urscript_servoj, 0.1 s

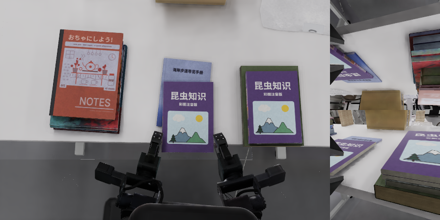R joints 16 -30 48 -102 -109 -31 -3, 310 -106 33, 82 28 -51, -47 -18 -86, 31. L joints 15 22 -56 -99 106 -47 3, 299 68 32, 86 -15 -49, 49 -9 87, 31. Camera 138 31 1152, 22 2 -98, 9 -100 0
servoj([0.2803, -0.5274, 0.8364, -1.7799, -1.8994, -0.5428, -0.0510]) # right
rq_move(180) # right
servoj([0.2536, 0.3795, -0.9687, -1.7195, 1.8575, -0.8191, 0.0467]) # left
rq_move(180) # left

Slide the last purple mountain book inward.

servoj([0.3080, -0.5439, 0.8209, -1.7576, -1.9258, -0.5217, 0.0812]) # right
servoj([0.2537, 0.4162, -0.9564, -1.7642, 1.8652, -0.8085, 0.0727]) # left
rq_move(179) # left
